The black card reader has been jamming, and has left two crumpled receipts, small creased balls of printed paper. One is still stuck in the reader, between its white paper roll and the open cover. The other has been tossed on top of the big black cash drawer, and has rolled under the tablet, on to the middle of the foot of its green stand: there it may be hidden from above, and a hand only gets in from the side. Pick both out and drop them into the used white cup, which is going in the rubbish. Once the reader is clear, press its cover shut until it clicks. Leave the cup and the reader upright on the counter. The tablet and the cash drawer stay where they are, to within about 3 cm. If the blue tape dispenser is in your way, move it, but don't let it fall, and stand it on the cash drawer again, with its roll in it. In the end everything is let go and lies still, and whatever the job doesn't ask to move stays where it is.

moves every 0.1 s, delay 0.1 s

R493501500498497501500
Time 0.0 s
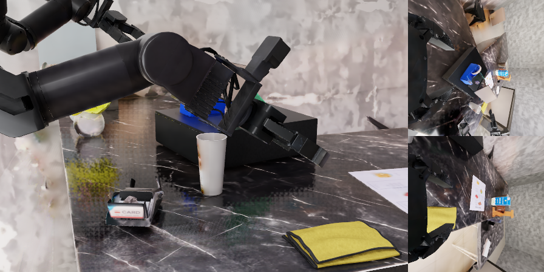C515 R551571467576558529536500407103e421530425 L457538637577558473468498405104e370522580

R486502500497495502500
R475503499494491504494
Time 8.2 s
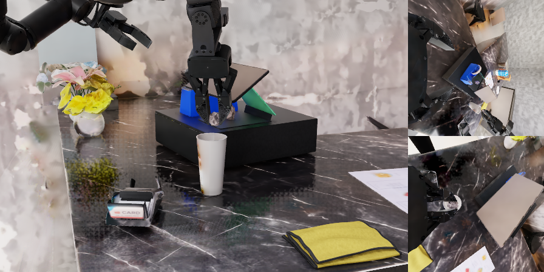C515 R505564516508593537598500480023e472488422 L457538637577558473468498405104e370522580

R495493501500500500521
R499497500500500500509
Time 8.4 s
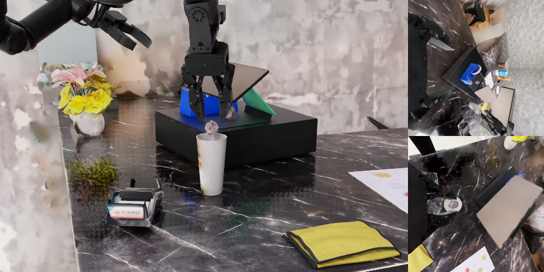C515 R504563515508593536598500480040e472488422 L457538637577558473468498405104e370522580

hold
hold
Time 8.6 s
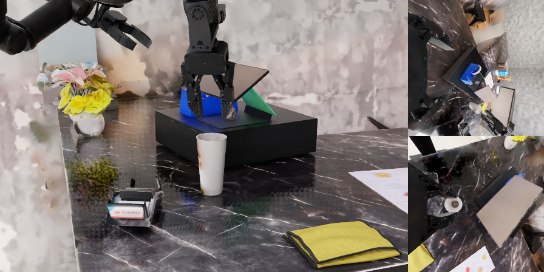C515 R504562515508593536598499480045e472488422 L457538637577558473468498405104e370522580

hold
hold
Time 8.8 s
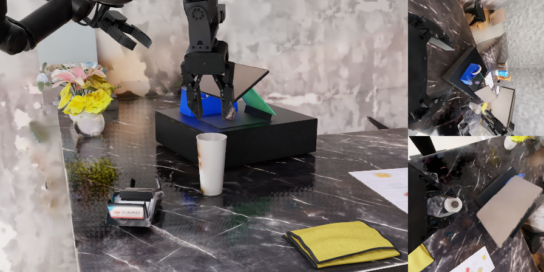C515 R504562515508593536598500480045e472488422 L457538637577558473468498405104e370522580

R500502496e499501496
R499510481499500500500e495504484
R496521459497501499500e490506467
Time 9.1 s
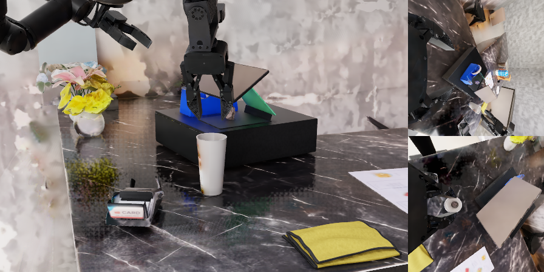C515 R504563514508593537598500481045e472488421 L457538637577558473468498405104e370522580

R489529441496500499500e483507452
R479534427495499499500e476505442
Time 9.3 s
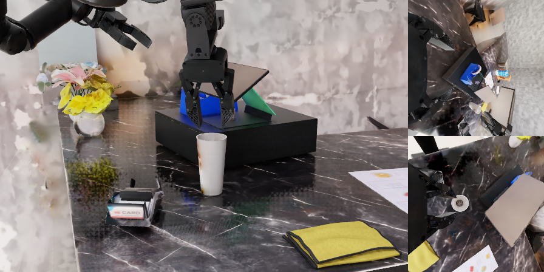C515 R504565509509593535598498480045e471489416 L457538637577558473468498405104e370522580

R468535419494499500500e469501436
R456532416493498501500e463495436
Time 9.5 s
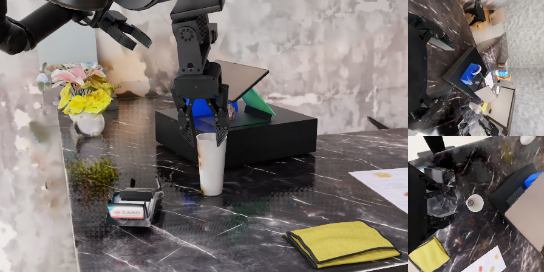C515 R501571495510594533598496481045e466490405 L457538637577558473468498405104e370522580

R447526419493496502500e460488439
R440518425494496503500e458482445
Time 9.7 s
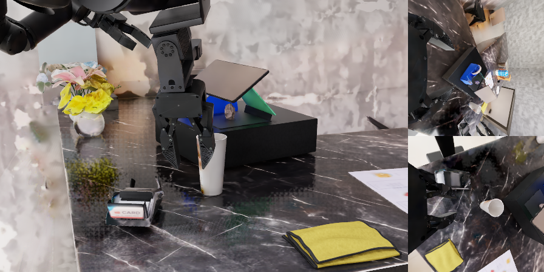C515 R491578474509596528599495483045e457489389 L457538637577558473468498405104e370522580

R439511435494496504500e460478453
R445506447495496504500e466478464
